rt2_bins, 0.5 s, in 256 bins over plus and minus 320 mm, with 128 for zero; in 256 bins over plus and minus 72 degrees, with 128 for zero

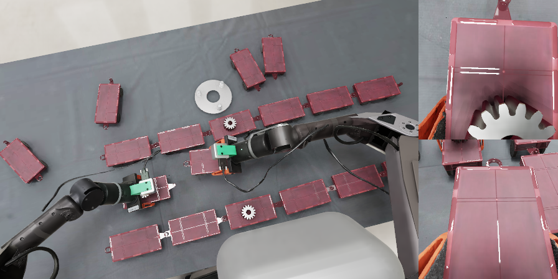R 382 17 110, 11 75 -65, 99 -16 -1, 75. L 354 251 28, -2 -49 -87, -100 1 1, 75. Camera 214 82 923, 28 -8 -96, -26 -97 0

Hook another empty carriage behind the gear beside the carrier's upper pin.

0 118 141 110 129 128 138 96 128 127 128 128 128 128 97
